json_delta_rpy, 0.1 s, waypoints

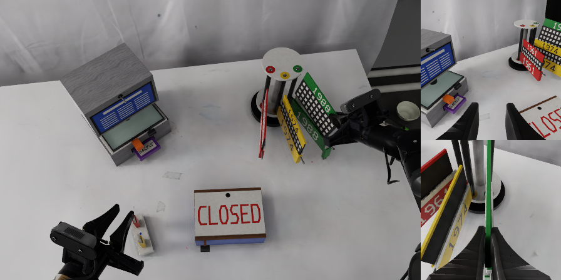R 421 -320 210, 74 30 -61, 37 -93 -2, 4. L 213 162 301, 83 -48 -29, -51 -86 -3, 24. Camera 3 7 944, 47 -3 -88, -11 -99 -2

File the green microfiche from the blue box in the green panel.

{"right": {"position": {"x": 0.2, "y": -1.1, "z": 4.3}, "rotation": {"roll": 0.4, "pitch": -0.9, "yaw": 0.0}, "grip": 0.00}, "left": {"position": {"x": -0.2, "y": 0.4, "z": -0.3}, "rotation": {"roll": -0.3, "pitch": 0.0, "yaw": -0.1}, "grip": 0.25}}
